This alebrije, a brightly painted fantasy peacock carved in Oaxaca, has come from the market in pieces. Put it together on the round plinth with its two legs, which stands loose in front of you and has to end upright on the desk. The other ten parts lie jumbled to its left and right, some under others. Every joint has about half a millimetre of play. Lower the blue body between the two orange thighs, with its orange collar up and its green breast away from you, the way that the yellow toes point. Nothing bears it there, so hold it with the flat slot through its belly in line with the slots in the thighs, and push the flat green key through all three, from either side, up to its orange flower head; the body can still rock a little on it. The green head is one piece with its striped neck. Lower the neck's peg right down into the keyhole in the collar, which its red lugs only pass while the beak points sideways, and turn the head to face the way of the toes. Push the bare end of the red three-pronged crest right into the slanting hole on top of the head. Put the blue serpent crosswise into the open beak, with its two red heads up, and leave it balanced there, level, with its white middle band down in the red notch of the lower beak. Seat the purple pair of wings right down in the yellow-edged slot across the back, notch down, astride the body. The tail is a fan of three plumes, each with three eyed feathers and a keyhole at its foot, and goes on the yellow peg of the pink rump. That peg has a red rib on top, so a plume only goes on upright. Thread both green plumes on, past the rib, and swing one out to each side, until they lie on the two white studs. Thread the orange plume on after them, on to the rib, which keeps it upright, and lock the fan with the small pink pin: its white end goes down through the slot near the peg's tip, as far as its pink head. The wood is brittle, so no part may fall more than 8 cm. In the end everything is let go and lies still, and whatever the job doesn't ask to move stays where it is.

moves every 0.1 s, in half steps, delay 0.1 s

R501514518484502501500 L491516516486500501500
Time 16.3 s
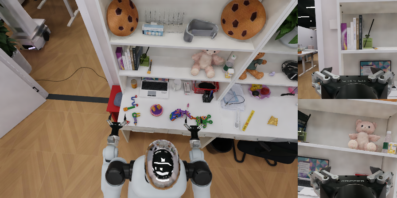C560 R585782379505491599599488494102e580792215 L441771381507502600600502493102e436791218

R502528534470502503500 L484534533474500499500
R500514542470500503500e565530557 L478530541470500499500e410524578
R500516544468500501500e576534575 L476538545466500500500e398520595
R496516542468500499500 L476540545466500504500
R498514540468502501500 L474540545466498502500
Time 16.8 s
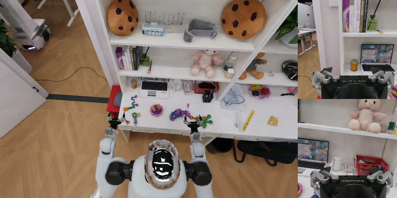C560 R586792387508522597599489495102e592797228 L437781390507529596600498493102e417793234

R498516534468502503500e694462621 L484548537464500504500e313372605
R499514530468500503500e771392642 L487548533464500504500
R503538518456498496500e770344664 L497548524464500504500
R511548514450500494500e708346671 L503544520464500502500e427400610
R520548505448502492500e652354661 L518546509464500502500e443400609
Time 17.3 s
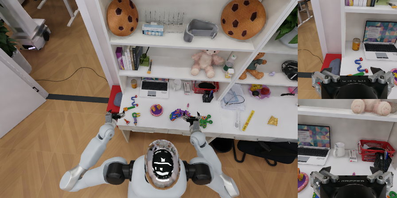C560 R584797394505547588600495497102e624789254 L436794398508559580600496494102e381769262

R526544499450504492500e605370641 L526544501466500504500
R526530495458504494500e565396609 L541542486468500501500
R520518497468504495500e536424578 L549534482470500499500e504488588
R510512500478502497500 L545526484478500499500e505490570
R508512496480502499500 L539524484480500501500
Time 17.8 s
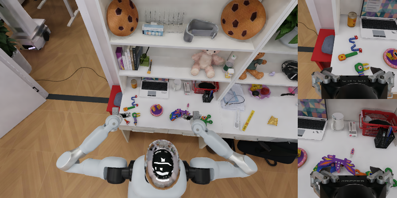C560 R586806393508576565600492497102e645765282 L446805395507580559600494495102e375758287

R505520486476502501500 L553532476474500501500
R507516488478502501500e514450535 L551526480478500501500
R509514486480502499500 L545524484480500499500e523506559
R509514486480502499500 L541524482480500499500e516494553
R505514488482502501500e507460526 L531520487484500501500
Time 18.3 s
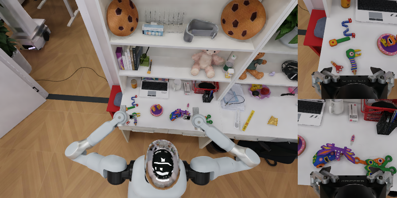C560 R586812388507588547600493498102e647756291 L458813389507591541600493497102e381762303

R510510492486502499500 L528518489488500501500
R508504496494500498500 L516510495492500500500e501480524
R502506494492500500500 L514506495494500498500e497468522
R501510488488502501500e503472516 L510506496494498500500
R508508494490502500500 L514510491492500500500
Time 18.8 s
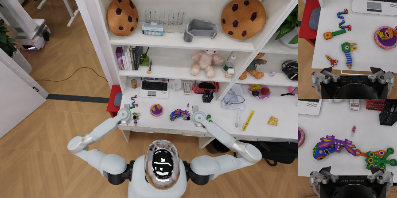C560 R586814385507593536600494498102e648750296 L464816386507594532600493497102e383759311

R506506494492502500500 L512508495494500500500e501478520
R504508494492502500500 L510506498494500500500e497468520
R500508494490500500500e501472516 L508506496
R502508494490500500500e501466518 L510508496494500500500
R504502498 L510506496e501476516
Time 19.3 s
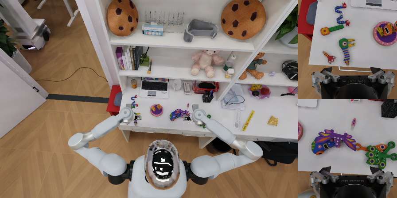C560 R587817383506596528600494498102e648745299 L467818385507596527600493498102e384756315

R504500500 Le494472510
L496498500
hold
hold
hold
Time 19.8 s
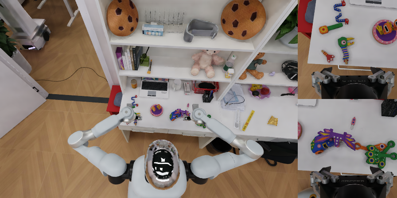C560 R587817383507596527600494497102e648743300 L468818384507596526600493498102e384753317

hold
R487508515506506510460
R473514529513510521460
R473520531515512523460
R475520531515514523460
R485514517509508514471e504492492
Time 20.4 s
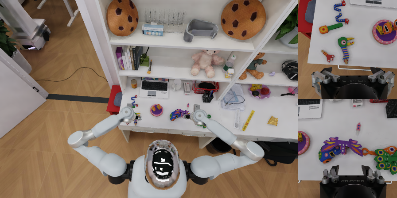C560 R582819389495593536599509490055e649744297 L468818384507596526600493498102e384753317

R491514514506506510484e502492498
R487516521509506512500
R489520515506506510500
R490518510504504508500
R494510506
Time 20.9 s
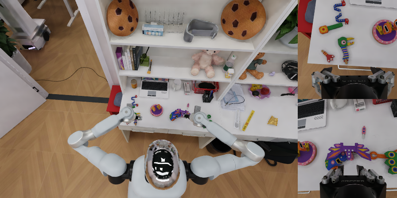C560 R578823394487589544597521485034e649744295 L468818384507596526600493498102e384753317

R498512502
R496514504500502502500
R494518502
R494516502
R494516502
